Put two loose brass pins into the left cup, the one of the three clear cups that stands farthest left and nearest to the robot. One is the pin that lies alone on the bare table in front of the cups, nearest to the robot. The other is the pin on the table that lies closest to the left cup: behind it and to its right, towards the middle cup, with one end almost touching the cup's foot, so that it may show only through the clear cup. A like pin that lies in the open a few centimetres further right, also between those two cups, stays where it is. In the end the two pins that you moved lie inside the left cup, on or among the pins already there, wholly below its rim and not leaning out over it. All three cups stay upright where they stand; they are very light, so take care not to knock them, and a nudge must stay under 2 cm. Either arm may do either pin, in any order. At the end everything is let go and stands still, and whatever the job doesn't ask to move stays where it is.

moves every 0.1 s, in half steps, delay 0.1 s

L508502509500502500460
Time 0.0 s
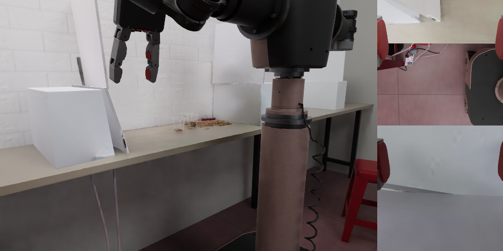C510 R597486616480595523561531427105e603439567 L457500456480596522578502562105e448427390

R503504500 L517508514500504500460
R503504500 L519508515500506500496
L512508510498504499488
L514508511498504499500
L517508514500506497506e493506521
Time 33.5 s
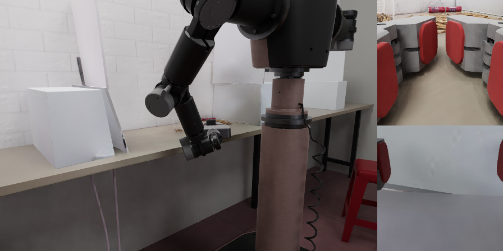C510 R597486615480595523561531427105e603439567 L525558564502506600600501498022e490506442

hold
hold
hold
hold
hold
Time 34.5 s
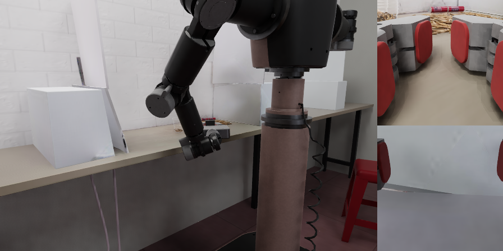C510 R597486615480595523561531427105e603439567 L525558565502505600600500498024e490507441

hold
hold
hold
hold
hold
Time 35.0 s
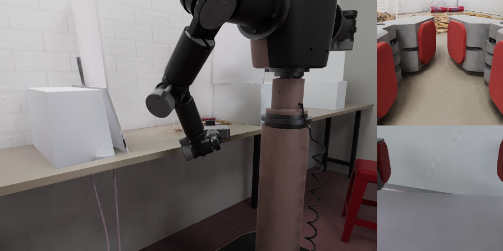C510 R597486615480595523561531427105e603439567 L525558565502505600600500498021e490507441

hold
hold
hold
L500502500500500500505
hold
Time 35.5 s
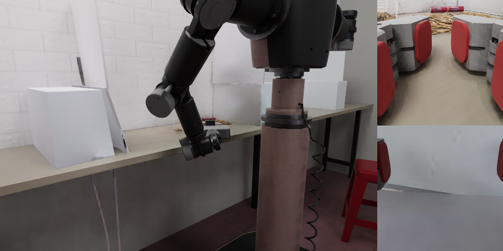C510 R597486615480595523561531427105e603439567 L525558565502505600600500498023e490507441

hold
hold
hold
hold
hold
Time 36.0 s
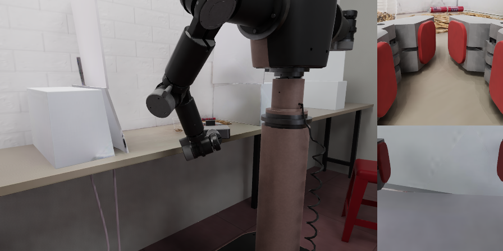C510 R597486615480595523561531427105e603439567 L525558565502505600600500498024e490507441

hold
hold
hold
hold
hold
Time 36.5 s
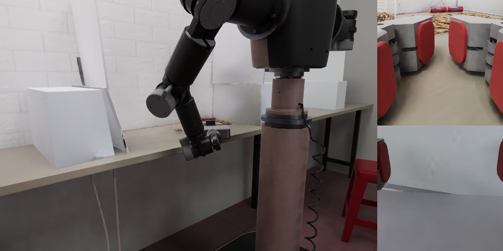C510 R597486615480595523561531427105e603439567 L525558565502505600600500498020e490507441

L500500500498500499505
hold
hold
L498500499500500500505
hold
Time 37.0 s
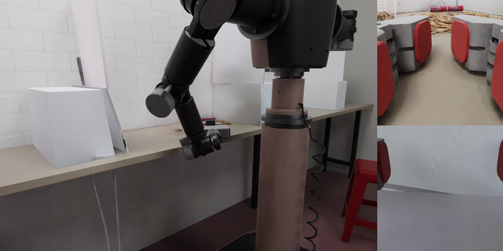C510 R597486615480595523561531427105e603439567 L525558565502506600600499498022e490507441

hold
L500500500500500500505
hold
hold
L500500500500500500505
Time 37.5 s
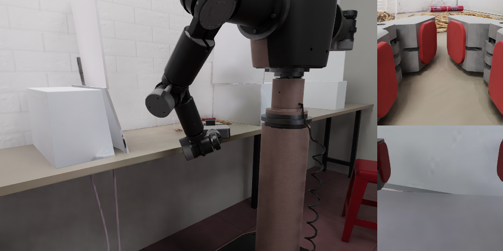C510 R597486615480595523561531427105e603439567 L525558565502506600600499498025e490507441

hold
hold
L500500500502500501506
hold
hold
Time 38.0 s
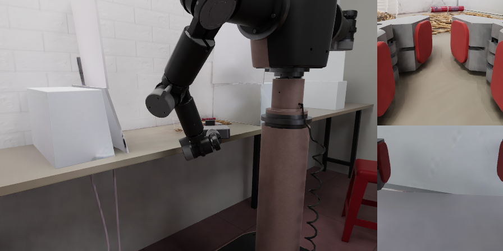C510 R597486615480595523561531427105e603439567 L525558565502505600600500498021e490507441

L500500500500500500505
hold
hold
L502500501500500500505
hold
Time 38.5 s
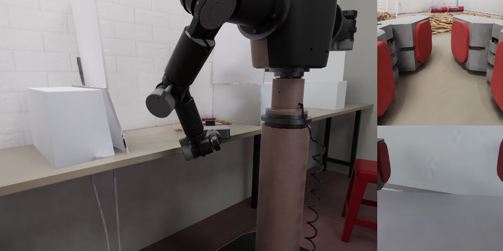C510 R597486615480595523561531427105e603439567 L525558565502505600600500498024e490507441

hold
hold
hold
hold
hold
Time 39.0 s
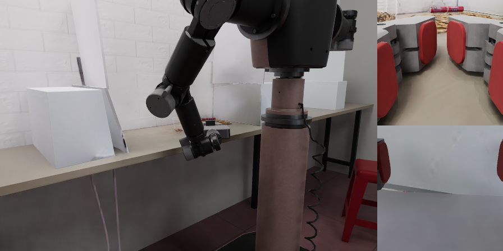C510 R597486615480595523561531427105e603439567 L525558565502505600600500498024e490507441

hold
hold
hold
hold
hold
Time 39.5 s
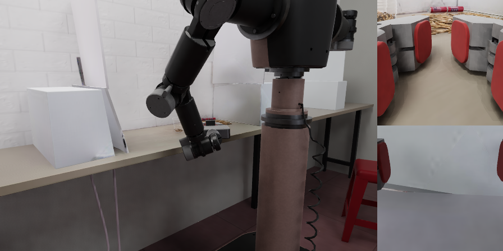C510 R597486615480595523561531427105e603439567 L525558565502505600600500498023e490507441

hold
hold
hold
hold
hold
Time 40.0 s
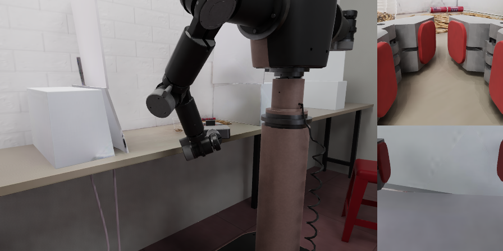C510 R597486615480595523561531427106e603439567 L525558565502505600600500498025e490507441

hold
hold
L500500500500500500506
hold
hold
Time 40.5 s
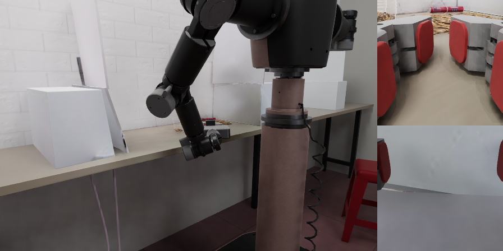C510 R597486615480595523561531427106e603439567 L525558565502505600600500498021e490507441

L500500500500500500505
hold
hold
L500500500498500499506
hold
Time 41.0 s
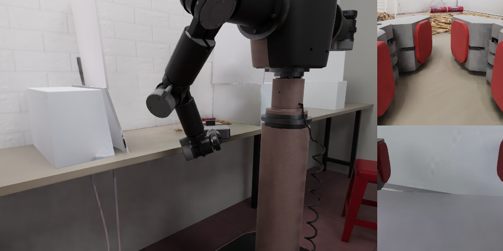C510 R597486615480595523561531427106e603439567 L525558565502505600600499498023e490507441

hold
L500500500500500500506
hold
hold
L500500500500500500505
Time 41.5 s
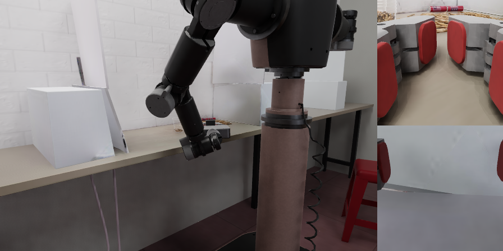C510 R597486615480595523561531427106e603439567 L525558565502506600600499498025e490507441

hold
hold
L498500499502500501505
hold
hold
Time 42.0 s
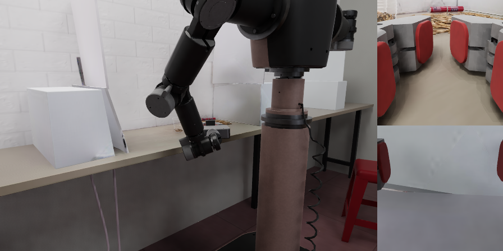C510 R597486615480595523561531427106e603439567 L525558565502505600600500498018e490507441

L502500501498500499506
hold
hold
hold
hold
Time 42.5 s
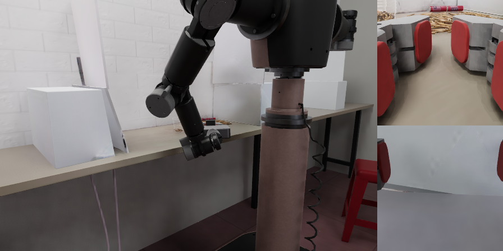C510 R597486615480595523561531427106e603439567 L525558565502506600600499498024e490507441

hold
L500500500502500501505
hold
hold
hold
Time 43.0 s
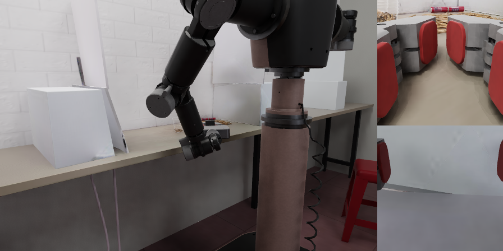C510 R597486615480595523561531427106e603439567 L525558565501505600600500499024e490507441

hold
hold
hold
hold
hold
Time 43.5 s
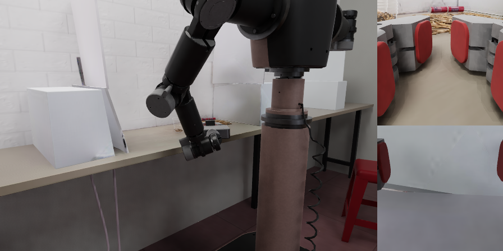C510 R597486615480595523561531427106e603439567 L525558565502505600600500498021e490507441

hold
hold
hold
hold
hold
